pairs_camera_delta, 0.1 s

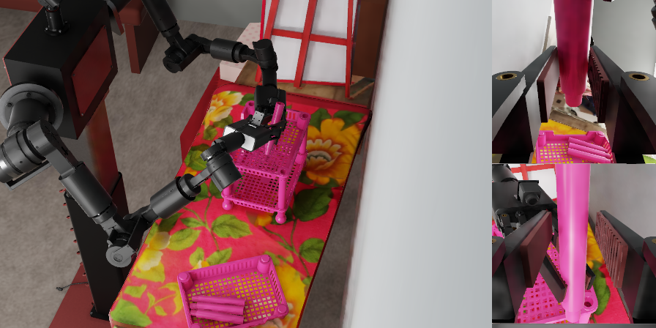R 82 -121 2133, 47 -25 85, 85 38 -35, 37. L 73 -76 2171, -1 67 -74, -97 -18 -15, 23. Camera 1961, 0 -68 -74

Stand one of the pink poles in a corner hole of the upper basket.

R: rotation rx=-0.2 ry=+0.3 rz=-0.3 grip=+7 | L: grip=-23
